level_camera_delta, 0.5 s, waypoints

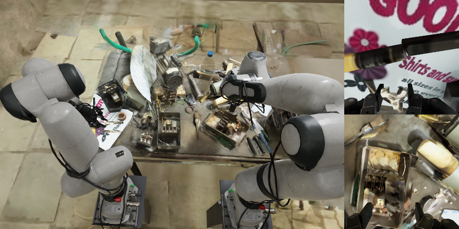R 315 934 599, -1 100 0, 50 0 87, 68. L -402 1086 580, 57 82 -4, 5 2 100, 40. Camera 1115, -1 86 51, 100 1 0

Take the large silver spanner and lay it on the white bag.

R500500500500500500499 L502501500502500500460
